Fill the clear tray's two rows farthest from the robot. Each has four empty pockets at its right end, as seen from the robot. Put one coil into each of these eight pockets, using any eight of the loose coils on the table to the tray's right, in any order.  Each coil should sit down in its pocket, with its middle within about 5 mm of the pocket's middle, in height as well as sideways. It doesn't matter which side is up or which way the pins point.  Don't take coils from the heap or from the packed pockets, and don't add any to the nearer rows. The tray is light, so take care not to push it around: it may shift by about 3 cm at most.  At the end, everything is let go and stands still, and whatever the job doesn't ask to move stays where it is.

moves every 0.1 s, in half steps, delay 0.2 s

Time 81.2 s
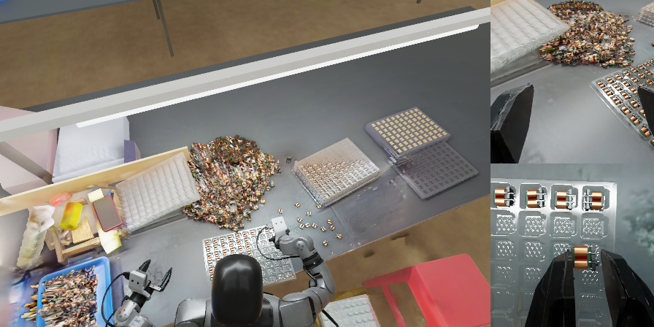C555 R530774348487587548596500526020e563735295 L428739313527529592596495473080e448746248

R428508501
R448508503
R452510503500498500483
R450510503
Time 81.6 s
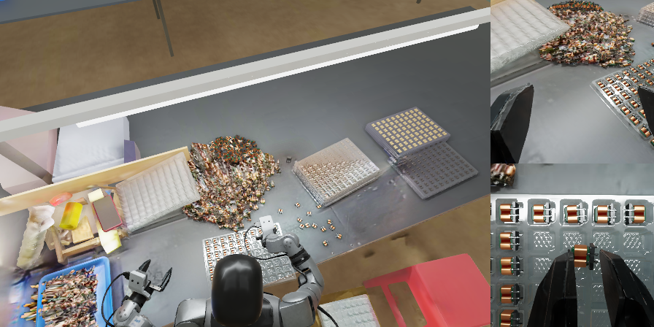C555 R520775349488587547597500524009e556738299 L428739313527529592596495473080e448746248

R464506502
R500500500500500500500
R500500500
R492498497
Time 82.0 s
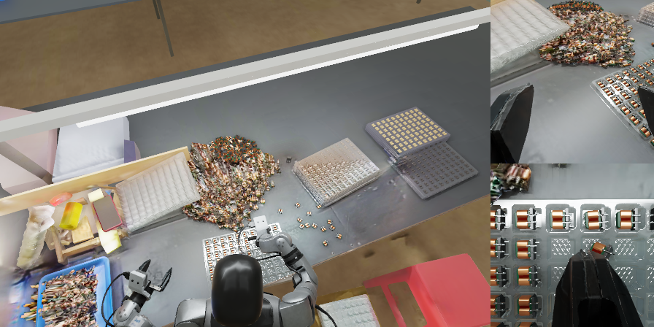C555 R515777350489587547597500523000e552739300 L428739313527529592596495473080e448746248

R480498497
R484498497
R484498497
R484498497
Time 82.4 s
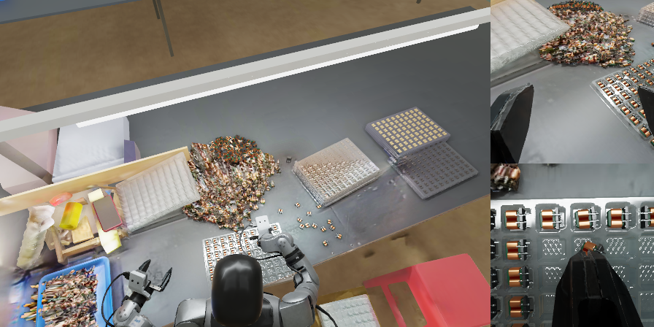C555 R517777350490588547598500521000e553739300 L428739313527529592596495473080e448746248

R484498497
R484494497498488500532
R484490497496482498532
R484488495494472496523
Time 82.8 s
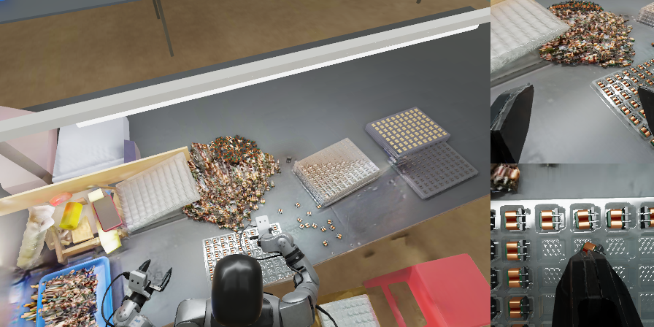C555 R517777351490588547598500521004e553738300 L428739313527529592596495473080e448746248

R484492493492468495505
R487494491492462493500
R487496489490460493500
R491496491491458491500
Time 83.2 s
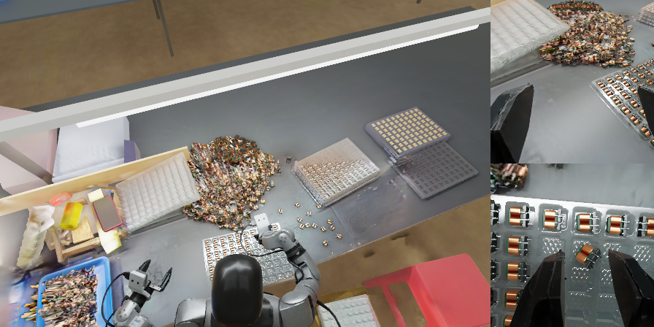C555 R517775351486589543594498533032e554735303 L428739313527529592596495473080e448746248

R495500492489456491500
R498502494491456489500e512444533
R500506494491456487500e512440531
R497510492489454489500
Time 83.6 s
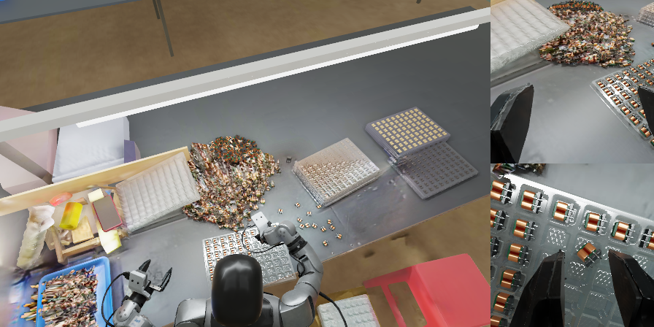C555 R516774350480592535584497554032e556729308 L428739313527529592596495473080e448746248

R495514490487454489500
R498512494489456487500
R500512496491458487500
R502510498491460487500
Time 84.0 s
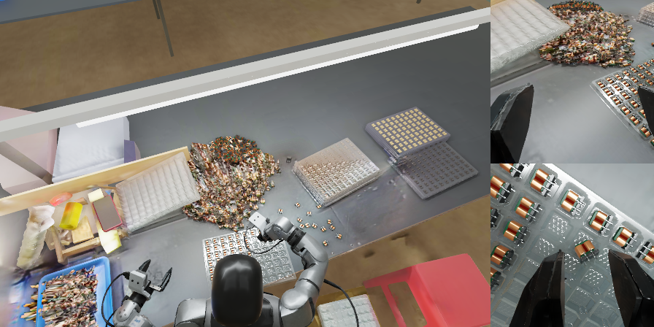C555 R517775349478594525569497572032e557720312 L428739313527529592596495473080e448746248

R504508498493460487500
R502506500493462489500
R502506500493464489500
R504504502495470490500
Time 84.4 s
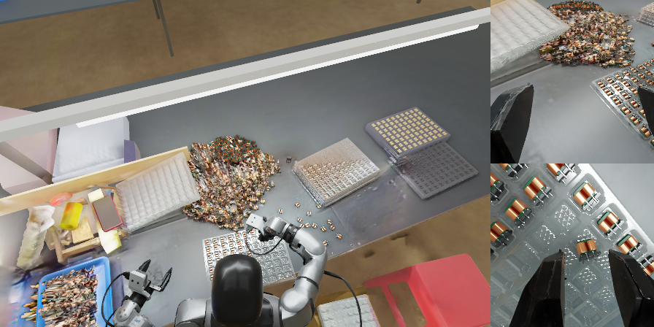C555 R517776348479597513547498588032e555714316 L428739313527529592596495473080e448746248

R500504500495470492500
R498502502496478494500
R498500504500484494500
R498498504502490496500
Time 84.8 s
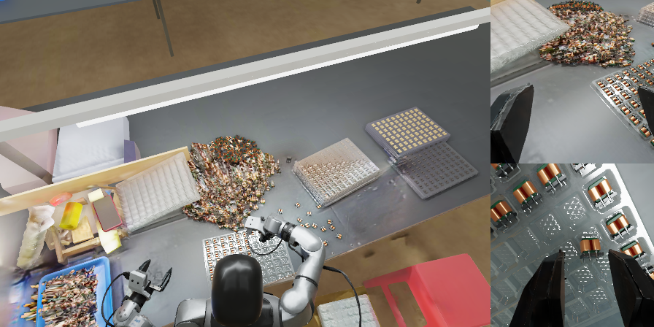C555 R518777347481598505531501595032e553711317 L428739313527529592596495473080e448746248

R498496506502494496500
R498494506
R498494506
R498496506
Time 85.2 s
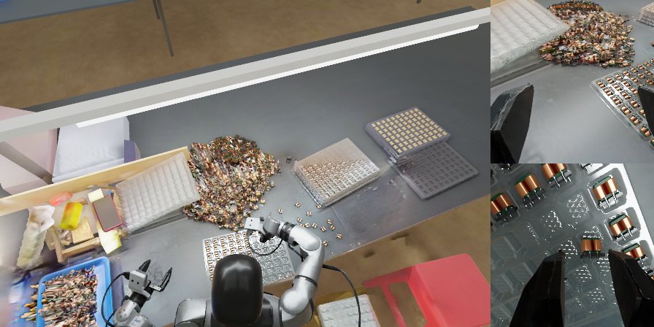C555 R518777347482598503526502596032e552710318 L428739313527529592596495473080e448746248

R498496506
R498496506
R496496506
R496494506
R498494506
R498494506
R498496506
R497496508
R498494506
R498494506
R498494506
R500496506
R500496506
R498494506
R499494508
R500494506
R497494508
R497494508
R498496506
R498496506
R498496506
R498496506
R501496508504500498500
R507496509504504498500
R509500509504506496500
R509502509502508496500
R502506506
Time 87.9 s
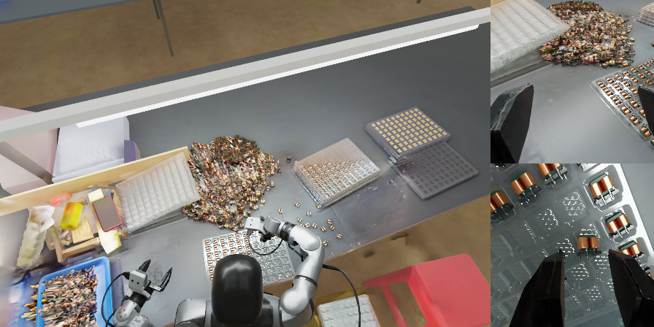C555 R519778348483598505528500596032e552710318 L428739313527529592596495473080e448746248

R498510506
R498512504
R498510506
R498510506
